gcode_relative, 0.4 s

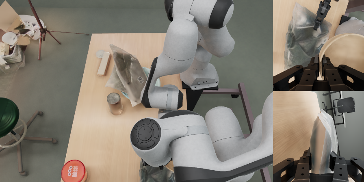R 191 250 80, 9 95 -30, 22 27 94, 22. L 214 311 298, -22 -6 -97, -94 -26 23, 5. Camera 300 485 1053, 2 -51 -86, -100 -4 0

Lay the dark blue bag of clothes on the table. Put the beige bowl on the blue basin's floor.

T1 G91 G1 X-0.4 Y0.2 Z-0.1 A0.0 B0.0 C0.0 S0.2
T2 G91 G1 X0.0 Y0.0 Z0.0 A0.0 B0.0 C0.0 S0.1
